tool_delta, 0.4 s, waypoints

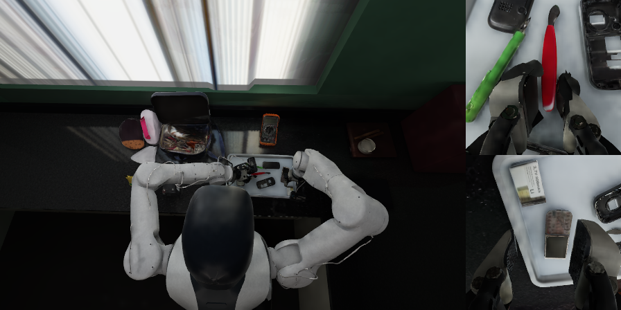R 280 1083 269, -4 99 -12, -98 -2 21, 47. L 102 1154 336, 79 59 16, 21 -1 -98, 12. Camera 1182, -1 93 36, 100 1 0

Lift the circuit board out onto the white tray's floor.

R503496499500500500501 L498501502500482500496
